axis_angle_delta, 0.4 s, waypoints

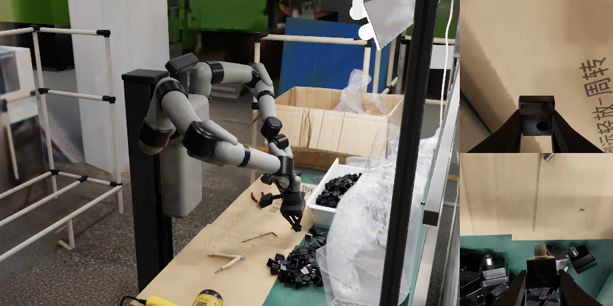R 458 -45 71, 13 20 -97, -5 98 19, 24. L 380 127 89, 7 0 -100, -89 45 -6, 22. Base. Camera 767 -1520 860, -32 88 -34, 94 34 0

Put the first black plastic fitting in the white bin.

right position: -0.4 0.3 0.5; rotation: 0.43 0.57 -0.70 7.8; gripper: 0.0
left position: 1.4 0.5 1.6; rotation: -0.22 -0.95 -0.23 2.0; gripper: 0.0
